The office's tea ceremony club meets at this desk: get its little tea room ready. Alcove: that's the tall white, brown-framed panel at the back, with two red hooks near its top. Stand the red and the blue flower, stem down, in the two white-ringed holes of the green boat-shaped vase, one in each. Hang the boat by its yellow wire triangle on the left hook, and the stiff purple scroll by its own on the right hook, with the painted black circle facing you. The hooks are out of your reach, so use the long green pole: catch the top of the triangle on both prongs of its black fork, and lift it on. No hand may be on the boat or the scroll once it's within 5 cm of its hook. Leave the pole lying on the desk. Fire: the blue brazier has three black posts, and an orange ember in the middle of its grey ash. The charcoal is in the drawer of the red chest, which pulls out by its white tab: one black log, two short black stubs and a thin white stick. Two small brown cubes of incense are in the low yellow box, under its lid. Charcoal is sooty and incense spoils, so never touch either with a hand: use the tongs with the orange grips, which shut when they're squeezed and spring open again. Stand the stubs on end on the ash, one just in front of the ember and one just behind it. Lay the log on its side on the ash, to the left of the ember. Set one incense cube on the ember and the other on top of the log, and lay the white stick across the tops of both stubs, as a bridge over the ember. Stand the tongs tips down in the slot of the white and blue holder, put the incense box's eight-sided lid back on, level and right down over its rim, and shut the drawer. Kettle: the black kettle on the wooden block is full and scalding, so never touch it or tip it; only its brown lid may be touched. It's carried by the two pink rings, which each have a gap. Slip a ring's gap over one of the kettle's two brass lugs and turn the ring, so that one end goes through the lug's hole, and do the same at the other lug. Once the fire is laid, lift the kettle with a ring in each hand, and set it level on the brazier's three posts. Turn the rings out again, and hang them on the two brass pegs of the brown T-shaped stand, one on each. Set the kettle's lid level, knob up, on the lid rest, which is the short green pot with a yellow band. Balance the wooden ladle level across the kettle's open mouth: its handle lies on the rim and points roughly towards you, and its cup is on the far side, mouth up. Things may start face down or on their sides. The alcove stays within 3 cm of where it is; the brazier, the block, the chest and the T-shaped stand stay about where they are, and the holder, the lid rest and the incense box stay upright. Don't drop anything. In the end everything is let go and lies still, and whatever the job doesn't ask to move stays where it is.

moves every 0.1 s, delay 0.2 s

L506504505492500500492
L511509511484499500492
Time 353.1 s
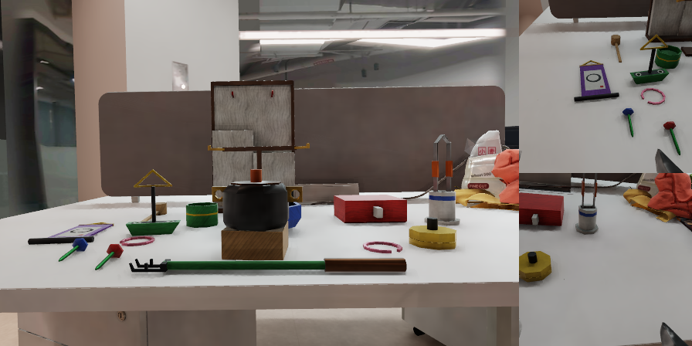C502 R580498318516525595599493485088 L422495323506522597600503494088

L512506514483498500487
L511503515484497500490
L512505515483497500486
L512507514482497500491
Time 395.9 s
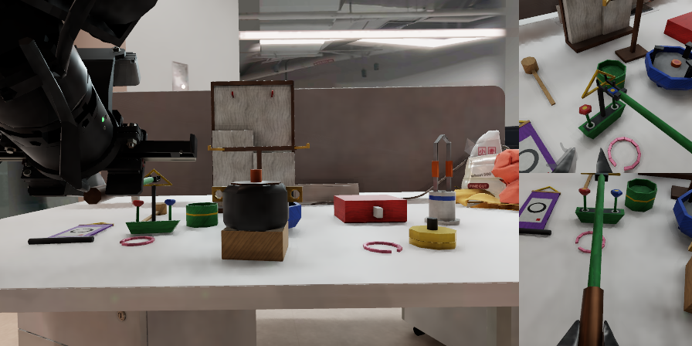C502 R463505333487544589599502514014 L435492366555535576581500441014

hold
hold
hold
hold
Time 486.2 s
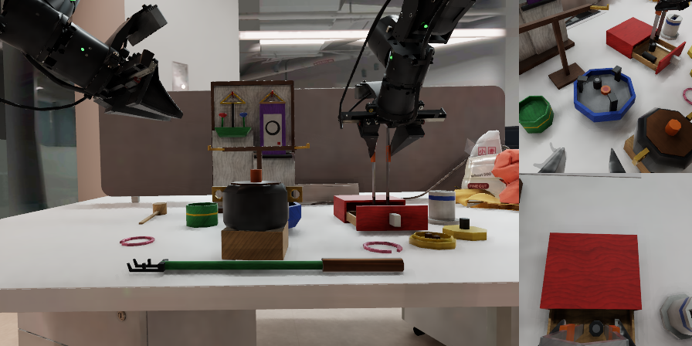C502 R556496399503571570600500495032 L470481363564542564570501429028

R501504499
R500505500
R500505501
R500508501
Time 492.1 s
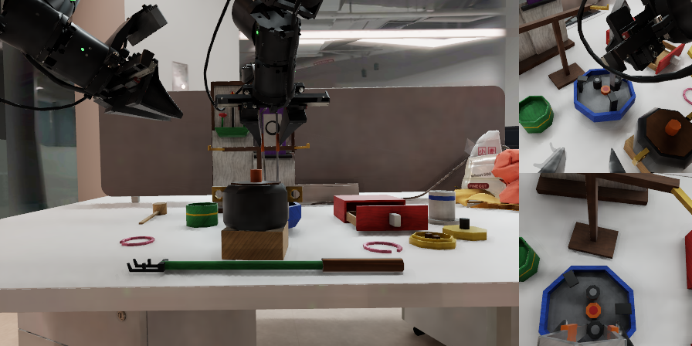C502 R505491387496571570600499507030 L470481363564542564570501429028

R498504500
hold
hold
hold
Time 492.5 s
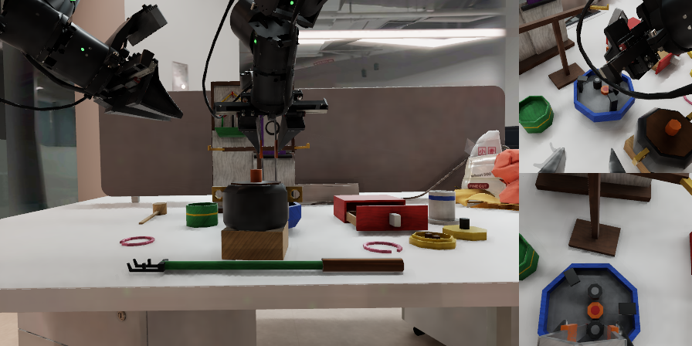C502 R504493388496571570600499507030 L470481363564542564570501429028

hold
R500501499
R499503499
R499503499
R499502500
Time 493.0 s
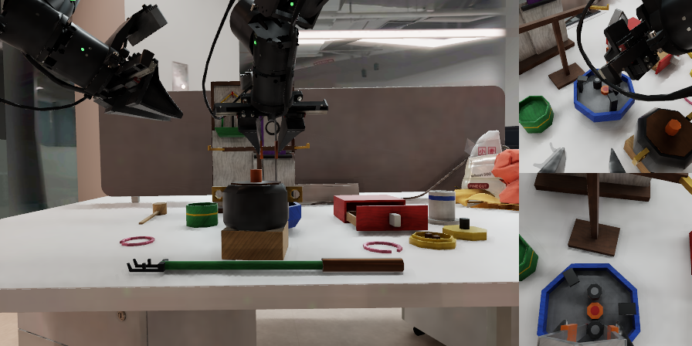C502 R504494387496571570600499506030 L470481363564542564570501429028

R499504500
R499504500
R499505500
R499506500
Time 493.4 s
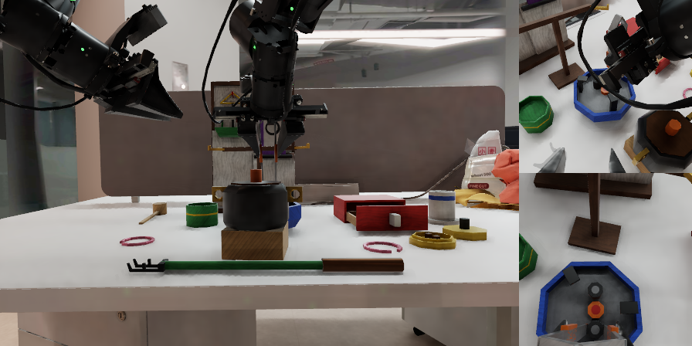C502 R504495387496571570600499506030 L470481363564542564570501429028

R500504500
hold
hold
hold
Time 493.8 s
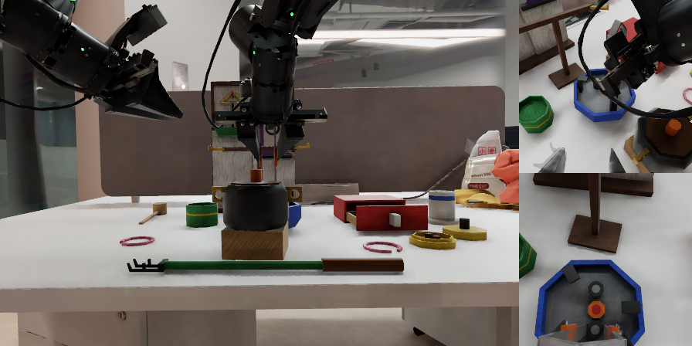C502 R504497387496571570600499506030 L470481363564542564570501429028

R500501500500499500514
R500501500500499500506
hold
hold
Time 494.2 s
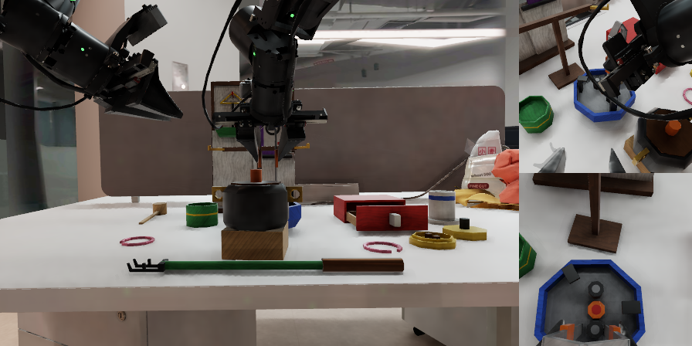C502 R504497387496571570600499506036 L470481363564542564570501429028

hold
hold
hold
R500499500500500500494
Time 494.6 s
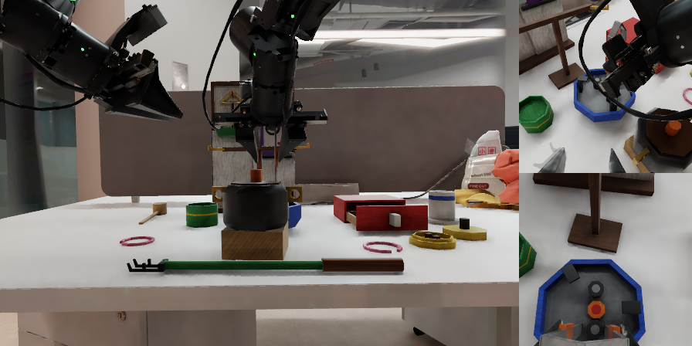C502 R504497387496571570600499507035 L470481363564542564570501429028

R500499500500500500494
hold
hold
hold
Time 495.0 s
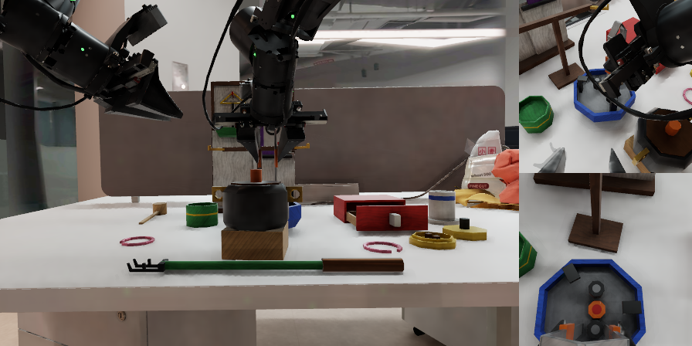C502 R504497387496571570600499507032 L470481363564542564570501429028

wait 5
R500492500
R501484500
R502474500
R503467499
R516473501
R530485503499501500500
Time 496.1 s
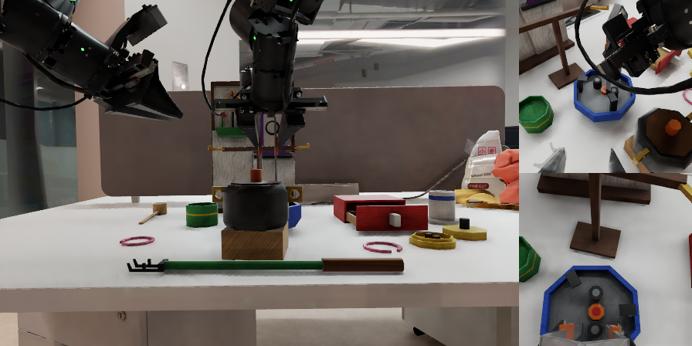C502 R504490388496571570600499507032 L470481363564542564570501429028

R538492506499503499500
R525497504
R522502503
R526507503499500500500
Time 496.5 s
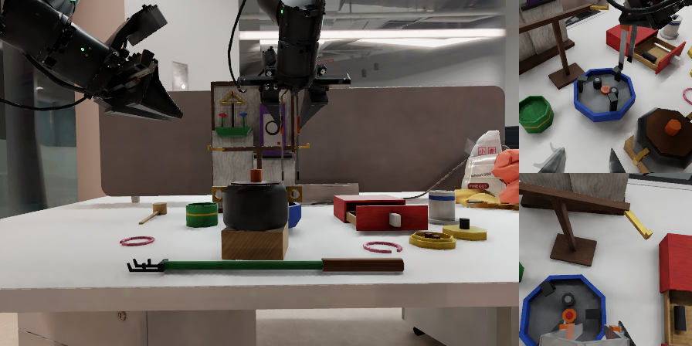C502 R515483390498571571600499504032 L470481363564542564570501429028

R536506508500502501500
R526502508
R522505506
R523511505501500501500
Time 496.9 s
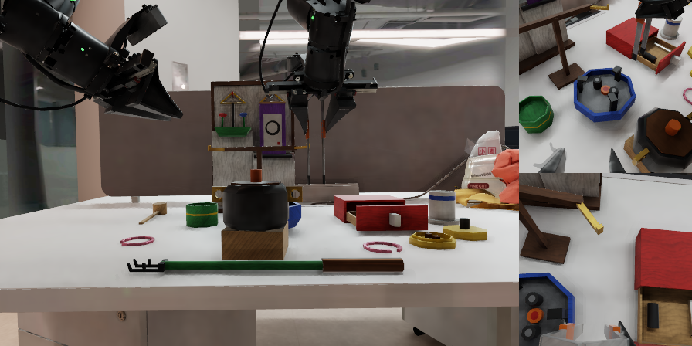C502 R526485391500572569600499501032 L470481363564542564570501429028

R530513508
R524509507
R516508505502500501500
R511508504
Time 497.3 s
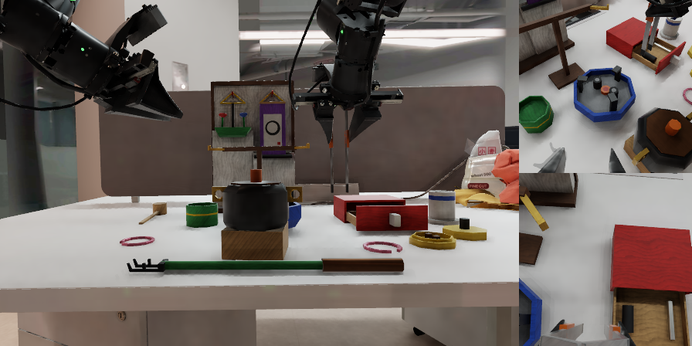C502 R537490393500572569600500500032 L470481363564542564570501429028

R511509504501500501500
R511507504
R508506503
R506505502501500500500
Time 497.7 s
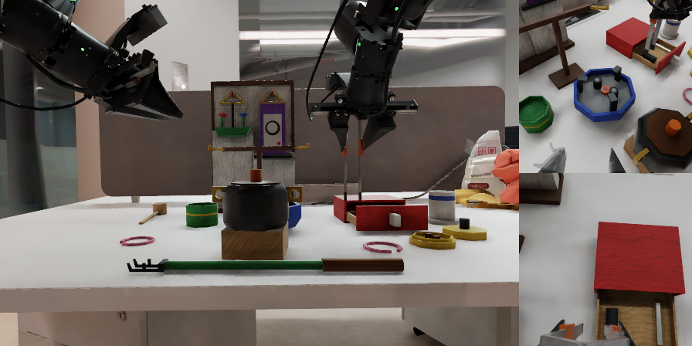C502 R542493394500572570600500499032 L470481363564542564570501429028

R504505502
R504504502
R505504502
R506505502
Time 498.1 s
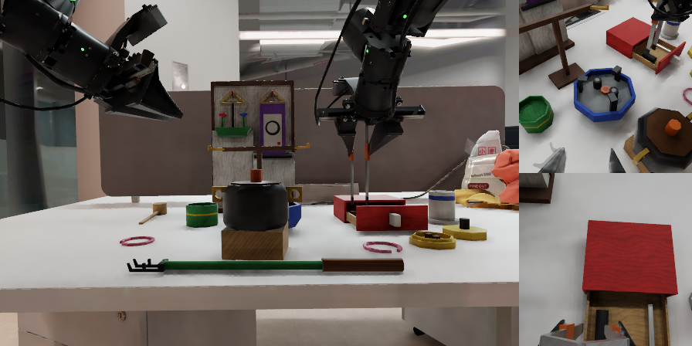C502 R544495394501571570600500499032 L470481363564542564570501429028

R503504502
R500502501
hold
R499502500
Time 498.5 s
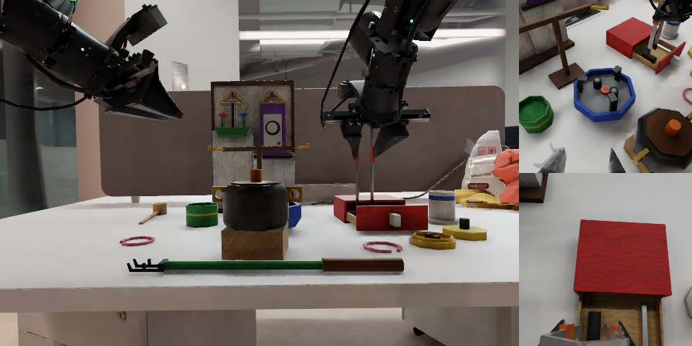C502 R547496395501571570600500499032 L470481363564542564570501429028

R499502500
R499501501
R499501501
hold
hold
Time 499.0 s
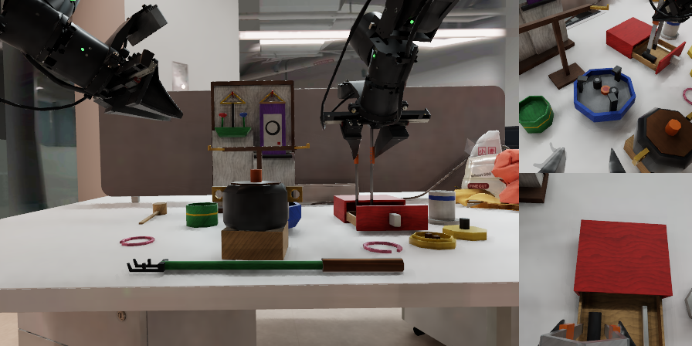C502 R547496395501571570600500499032 L470481363564542564570501429028

hold
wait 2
R500503499
R500503499
R500503500
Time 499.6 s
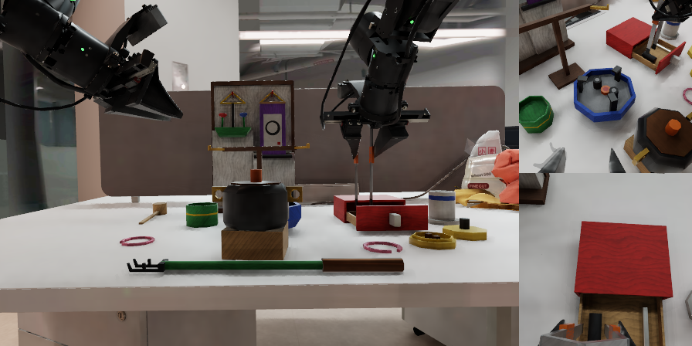C502 R547497395500571571600500499032 L470481363564542564570501429028

R500502501
R500503500
R500505500
R500506500
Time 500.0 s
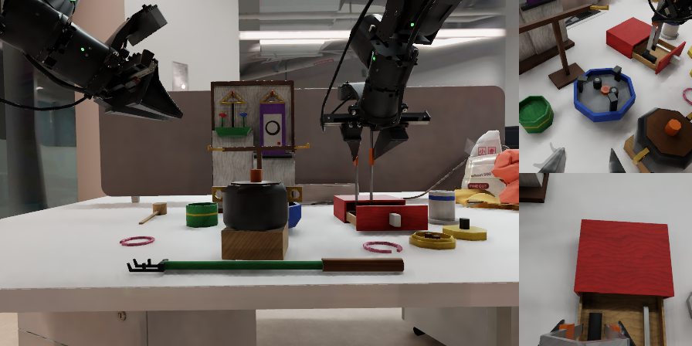C502 R547497395500571571600500499032 L470481363564542564570501429028

R500507500
R501507500
R500508501
R500508501
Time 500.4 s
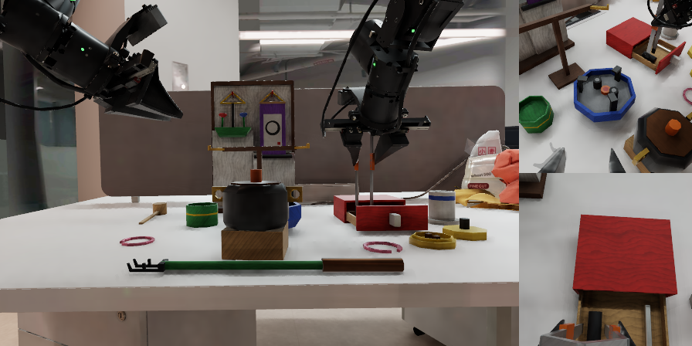C502 R547500395500571570600500499032 L470481363564542564570501429028

R501508501
R501504500
hold
hold
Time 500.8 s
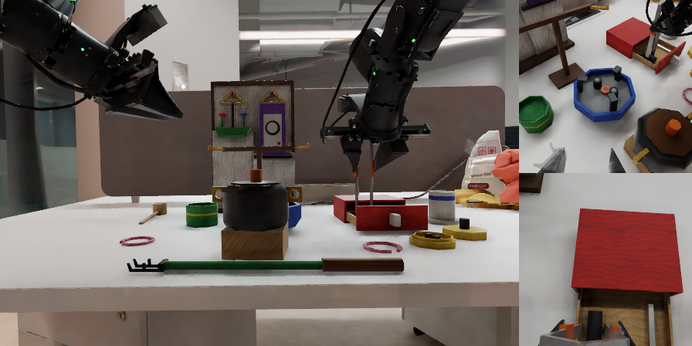C502 R547503395500571570600500499032 L470481363564542564570501429028

hold
R500500501500500499494
R500500501500500499494
R501499501500500500486
R501499501500501500486
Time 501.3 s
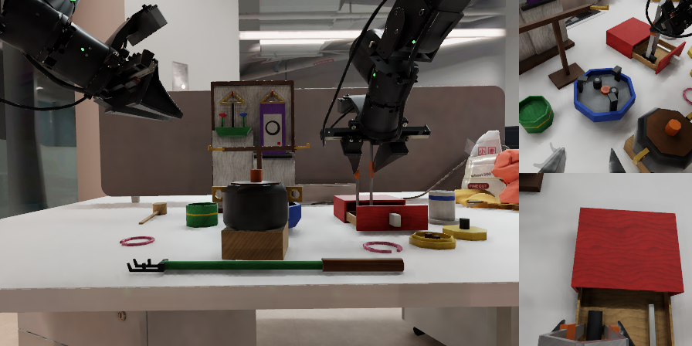C502 R547503395500571570600500499031 L470481363564542564570501429028

R500499500500500500488
R500500500500500500488
R500501500500500500488
R500500500
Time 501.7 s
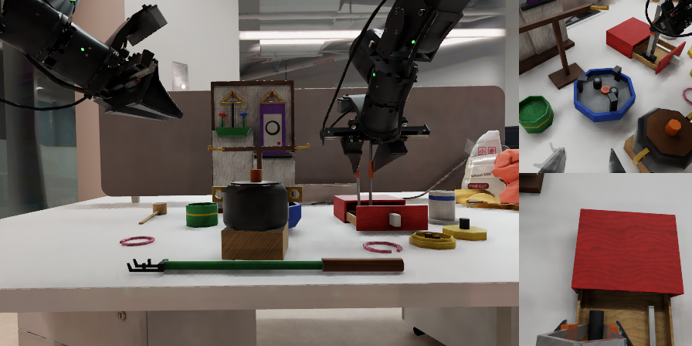C502 R546503395500571570600500499029 L470481363564542564570501429028

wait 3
R494486499
R487472498
R473463497500499500490
R464462495
R463470494500498500490
R467481494
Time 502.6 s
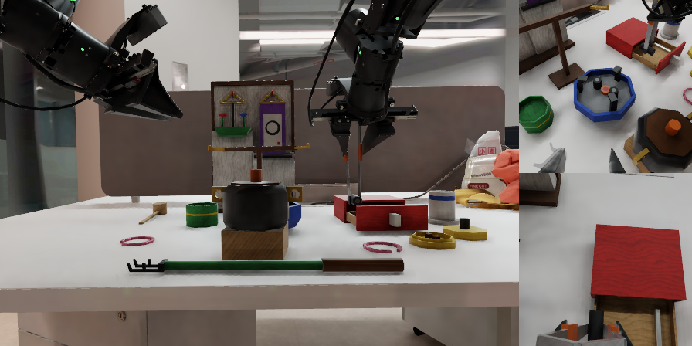C502 R540493395500571571600500501029 L470481363564542564570501429028

R473490494
R471492495498500500490
R468492495499499500490
R469494495
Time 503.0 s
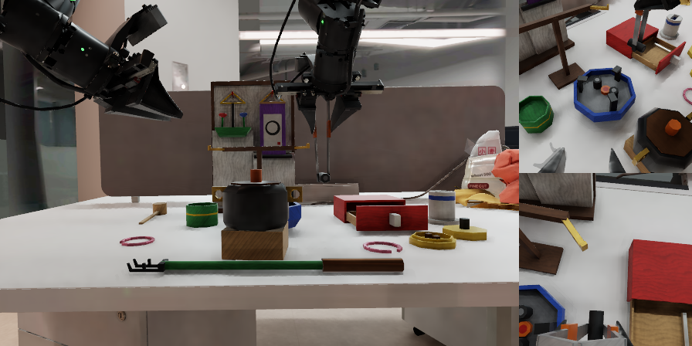C502 R526484394498570571600500503029 L470481363564542564570501429028

R468499495499499500490
R467503496
R469504496499499500490
R472508496
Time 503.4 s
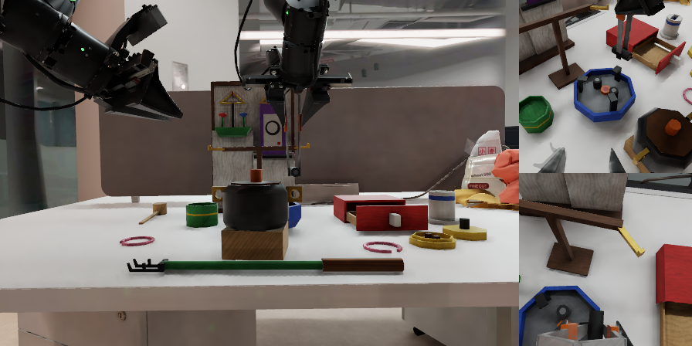C502 R513482393496571571600500506029 L470481363564542564570501429028

R477510498
R481511498500500499490
R484509498
R490504499
